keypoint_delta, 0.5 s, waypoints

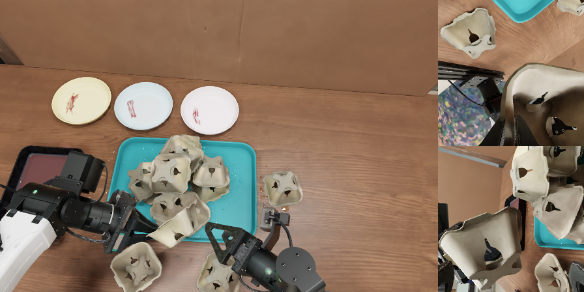R 13 623 142, -74 29 60, 39 92 4, 85. L -115 645 150, 81 58 -8, 44 -49 75, 8. Camera 847, 2 88 47, 100 -2 0

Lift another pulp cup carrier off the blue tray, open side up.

R480490503513644475594588413 L464487485484522507481523543
